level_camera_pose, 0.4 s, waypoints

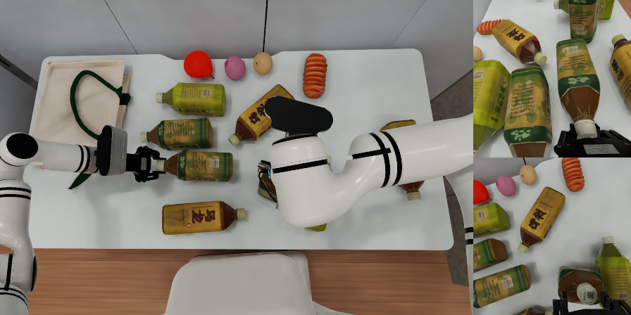R 65 629 129, 4 98 18, 95 2 -32, 53. L -233 775 183, 57 81 11, -3 15 -99, 30. Camera 848, -4 97 25, 100 4 0
R516657282504598518595502468053 L442694296557581511497515401030

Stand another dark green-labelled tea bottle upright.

R507647294488597521578523442053 L447673296541591505487511401001
